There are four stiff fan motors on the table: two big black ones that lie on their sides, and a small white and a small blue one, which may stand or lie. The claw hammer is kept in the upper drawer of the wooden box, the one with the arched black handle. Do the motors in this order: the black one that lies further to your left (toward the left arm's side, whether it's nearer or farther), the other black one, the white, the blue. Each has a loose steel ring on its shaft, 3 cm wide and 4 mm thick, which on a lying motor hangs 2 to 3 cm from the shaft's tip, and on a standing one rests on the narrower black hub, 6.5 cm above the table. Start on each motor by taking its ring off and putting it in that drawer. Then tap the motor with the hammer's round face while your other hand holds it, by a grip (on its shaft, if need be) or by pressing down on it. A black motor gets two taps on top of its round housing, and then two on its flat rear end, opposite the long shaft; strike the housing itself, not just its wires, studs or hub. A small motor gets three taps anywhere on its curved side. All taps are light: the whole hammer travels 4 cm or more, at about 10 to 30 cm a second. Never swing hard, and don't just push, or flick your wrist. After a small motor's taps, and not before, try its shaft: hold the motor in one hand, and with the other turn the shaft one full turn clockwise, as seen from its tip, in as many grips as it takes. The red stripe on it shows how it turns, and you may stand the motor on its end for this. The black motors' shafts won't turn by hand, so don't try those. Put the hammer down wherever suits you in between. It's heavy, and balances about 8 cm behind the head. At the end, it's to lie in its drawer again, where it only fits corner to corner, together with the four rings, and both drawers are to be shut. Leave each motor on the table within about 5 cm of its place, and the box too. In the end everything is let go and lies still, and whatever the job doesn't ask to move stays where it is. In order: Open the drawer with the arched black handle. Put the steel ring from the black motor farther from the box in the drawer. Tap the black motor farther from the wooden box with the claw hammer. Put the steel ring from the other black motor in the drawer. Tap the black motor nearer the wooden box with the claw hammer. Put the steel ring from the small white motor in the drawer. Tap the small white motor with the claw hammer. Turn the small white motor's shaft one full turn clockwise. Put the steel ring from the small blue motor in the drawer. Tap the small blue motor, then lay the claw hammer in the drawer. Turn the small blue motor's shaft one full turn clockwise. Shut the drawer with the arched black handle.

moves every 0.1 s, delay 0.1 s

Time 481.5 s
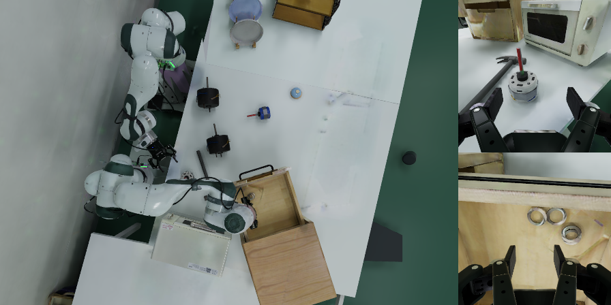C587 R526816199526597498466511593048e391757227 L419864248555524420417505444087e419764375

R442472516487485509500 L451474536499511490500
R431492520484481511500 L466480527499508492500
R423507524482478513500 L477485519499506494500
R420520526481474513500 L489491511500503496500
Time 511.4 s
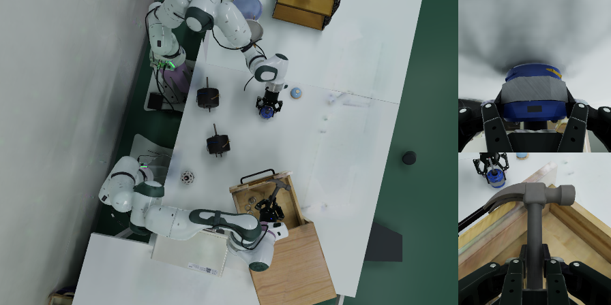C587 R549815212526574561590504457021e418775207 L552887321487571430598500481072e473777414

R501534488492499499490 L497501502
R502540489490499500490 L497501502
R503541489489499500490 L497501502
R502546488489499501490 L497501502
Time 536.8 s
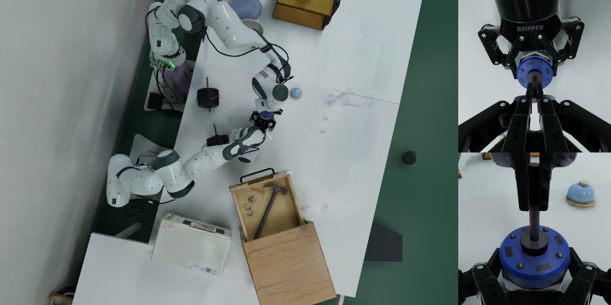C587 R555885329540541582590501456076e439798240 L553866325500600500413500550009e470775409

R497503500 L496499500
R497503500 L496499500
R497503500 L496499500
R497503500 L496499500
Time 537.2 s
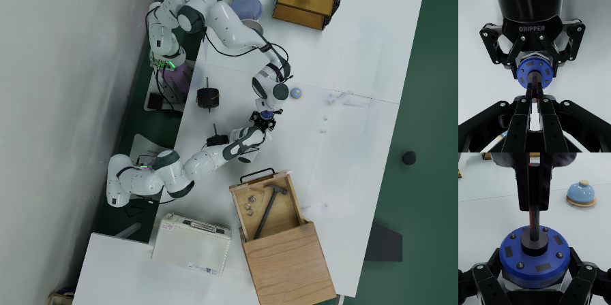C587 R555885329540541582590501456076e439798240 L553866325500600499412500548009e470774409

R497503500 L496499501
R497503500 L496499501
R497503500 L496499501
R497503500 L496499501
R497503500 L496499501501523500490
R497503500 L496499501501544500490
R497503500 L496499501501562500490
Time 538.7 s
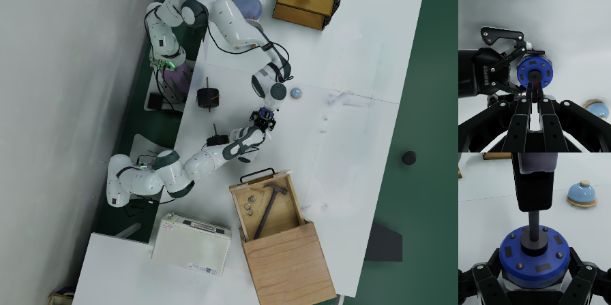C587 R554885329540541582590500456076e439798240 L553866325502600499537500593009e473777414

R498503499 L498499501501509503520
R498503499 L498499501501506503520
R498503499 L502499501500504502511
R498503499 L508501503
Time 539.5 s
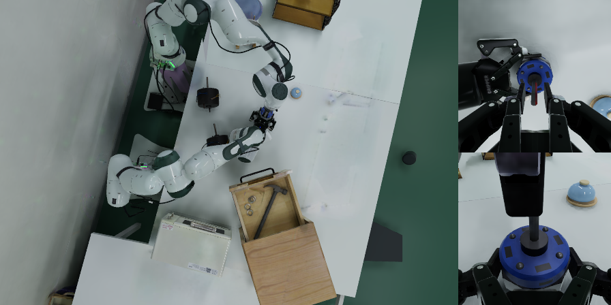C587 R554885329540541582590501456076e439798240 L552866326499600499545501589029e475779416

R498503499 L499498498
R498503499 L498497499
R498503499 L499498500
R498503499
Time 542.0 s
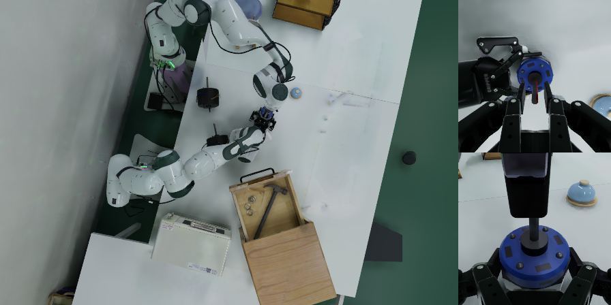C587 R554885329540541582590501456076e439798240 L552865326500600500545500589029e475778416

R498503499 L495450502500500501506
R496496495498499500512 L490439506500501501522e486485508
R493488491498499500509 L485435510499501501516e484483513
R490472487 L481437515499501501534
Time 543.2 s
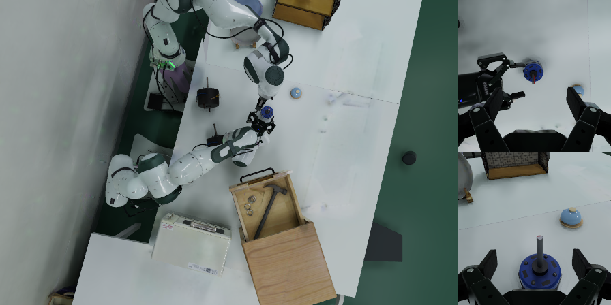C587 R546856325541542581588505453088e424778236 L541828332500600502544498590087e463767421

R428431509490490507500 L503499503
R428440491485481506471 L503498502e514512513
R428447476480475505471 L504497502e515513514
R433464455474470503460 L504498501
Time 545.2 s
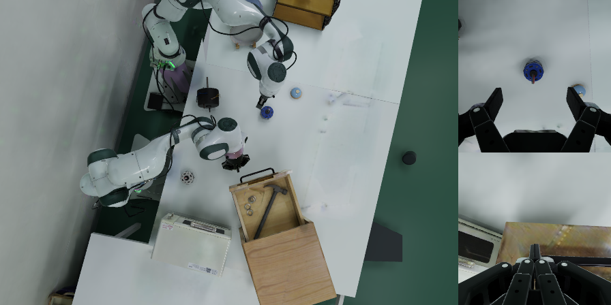C587 R510820239516583446595502532001e386755238 L542828333499600499545501589087e470774427

R489500463490502494500 Le504504503
R490500477494502496500 Le504504503
R490496486496502497500
R491493491497501497500
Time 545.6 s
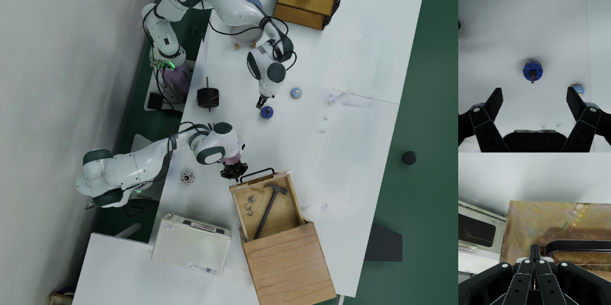C587 R509822231518578440595502531001e383755237 L542828333500600500545500589087e471774427

R491492494498501497500
R491491494498501497500
R491492493498502497500
R492493494498501498500
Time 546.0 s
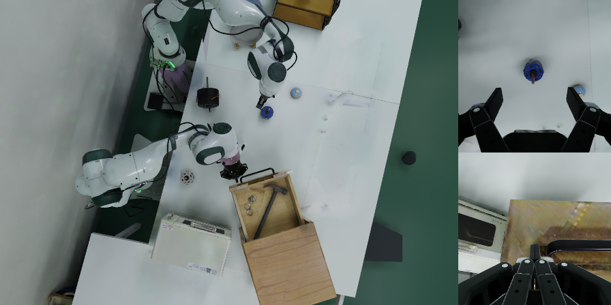C587 R509821231519578440595501530001e382754237 L542828333499600500545501589087e471775428

R494495496
R497498498
hold
hold
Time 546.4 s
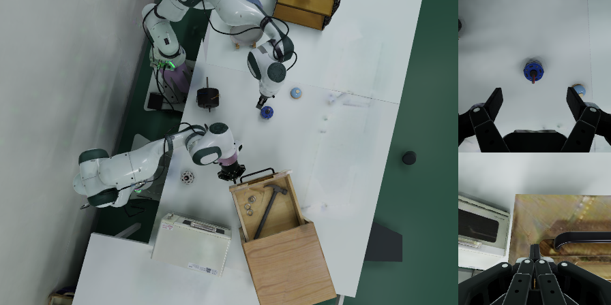C587 R507819230519577439595500530001e379754237 L542828332499600500545501589087e471775428

R502502500
R502501500
R502501501
R502501501
R502501501
R502501501
R502501501
R502500501
hold
R502499501
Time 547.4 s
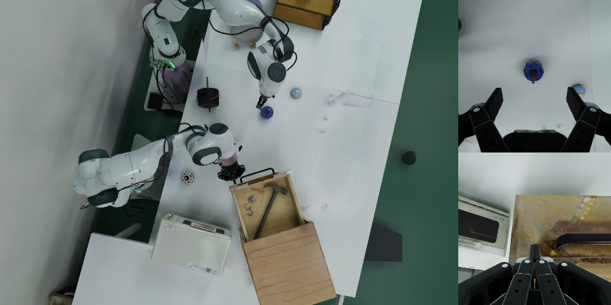C587 R507820230519577439595500530001e379754237 L542828332499600500545501589087e471775428

R501499501
R501499501
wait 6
R501499497
R502499493
R505499482
R508500471
R513500457
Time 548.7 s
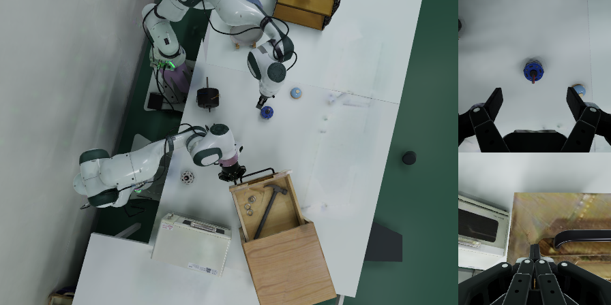C587 R508819227519576438596499529001e380754237 L542828332499600500545501589087e471775428

R516501448
R519501437
R521500432
R521500431
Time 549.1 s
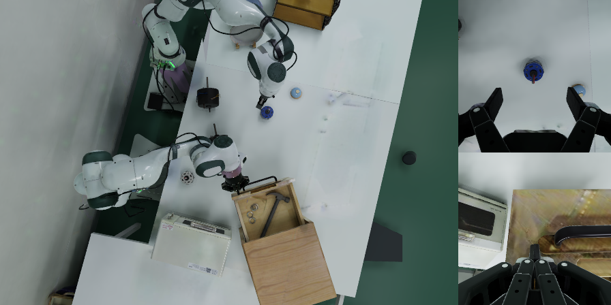C587 R512819213519577439596499529001e382754235 L542828332499600500545501589087e471775428

R521500432
R521500433
R521500433
R521500433
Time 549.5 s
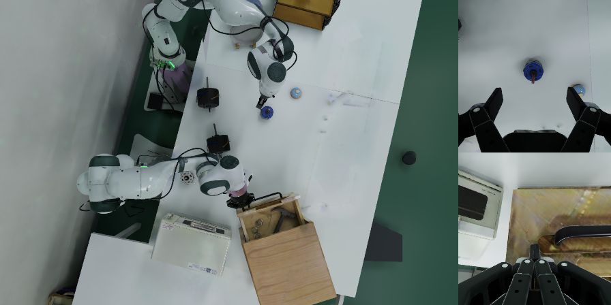C587 R518819194519577439596499529001e386755231 L542828333499600500545501589087e471775428

R521500433
R519500438
R518500443
R515500454
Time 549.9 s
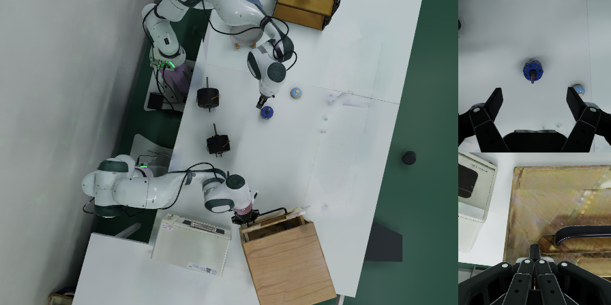C587 R523820177519577439596499528001e391757227 L542828333499600500545500589087e471775427

R513500462
R511499470
R509499475
R507499480
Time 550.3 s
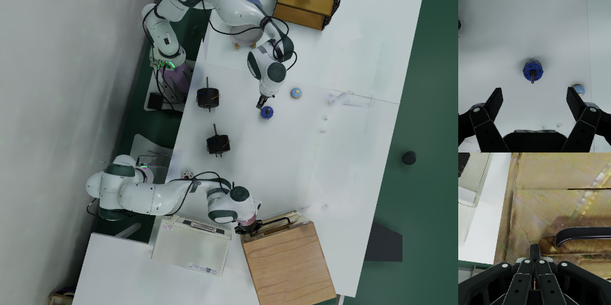C587 R526820168518577439596500528001e395758225 L542828333499600500545500589087e471775427

R506498483
R506498484
R505498485
R505498485
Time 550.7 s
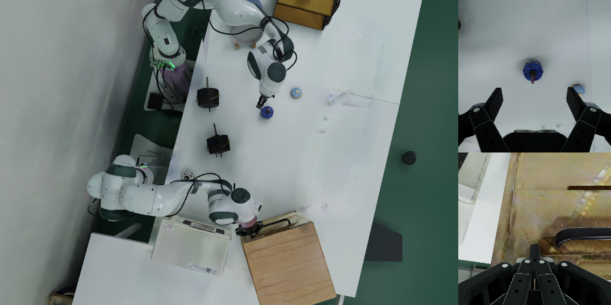C587 R526820168518577439596500529001e396758225 L542828333499600500545500589087e471775427

R505498485
R505498485
R505498485
R505498485
R505498485
R505498485
R505498485
R503498492
R501498499
R496494515500498500516
R491490531500499500516
R485478547500499500540
R478468556500500500540
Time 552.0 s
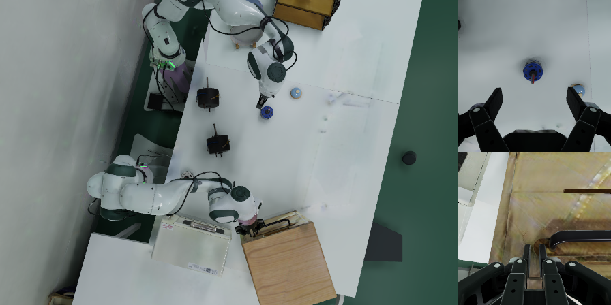C587 R527819173520577439595500530017e394758226 L542828333499600500545500589087e471775427

R474464553500501500540
R473466547500501500540
R476476533501501501540
R479486523502502501532
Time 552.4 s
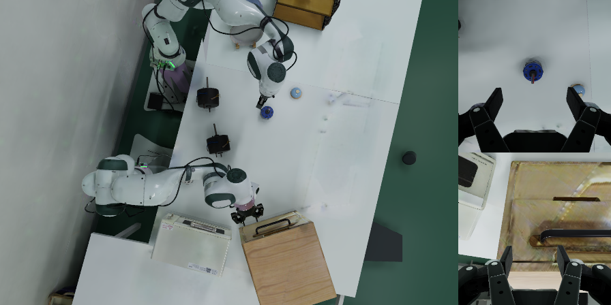C587 R523807188521575437595500531069e390756230 L542828333499600500545500589087e471775427

R484496513503502501519
R487501508503502501506
R489503506503502501500
R489503505503502501500
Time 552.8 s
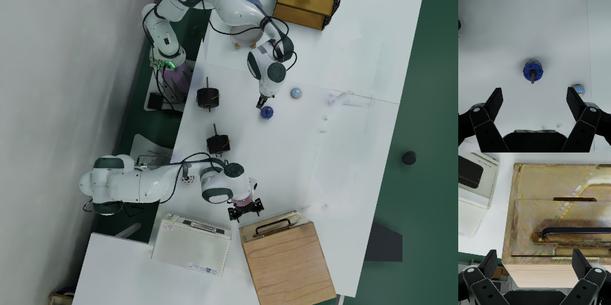C587 R522805190520575437595500531088e388755231 L542828333499600500545500589087e471775427

R489503505503501501500
R490503506503501501500
R491502505
R492501503
R494500502
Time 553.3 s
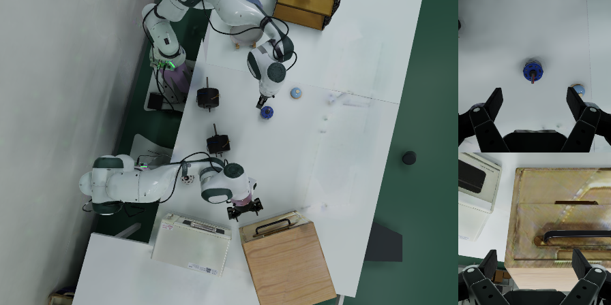C587 R520806191519577439595500530088e387755231 L542828333499600500545500589087e471775427

R497500501
hold
hold
hold
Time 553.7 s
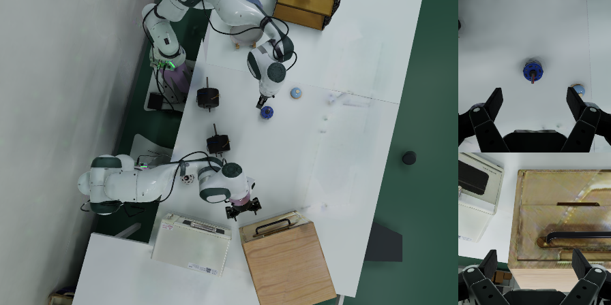C587 R519806191519577439595500530088e386755231 L542828333499600500545500589087e471775427

hold
hold
hold
hold
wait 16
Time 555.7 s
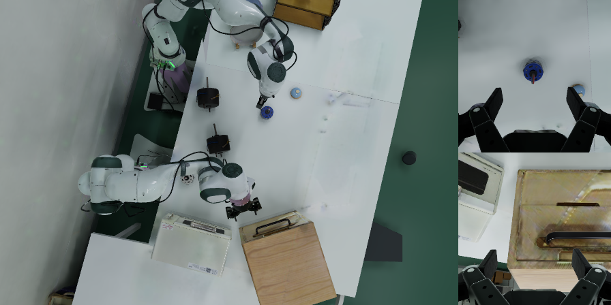C587 R519806191519577439595500530088e386755231 L542828333499600500545500589087e471775427

hold
hold
hold
hold
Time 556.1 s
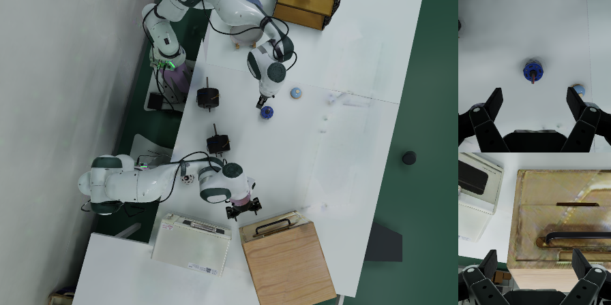C587 R519806191519577439595500530088e386755231 L542828333499600500545500589087e471775427

done
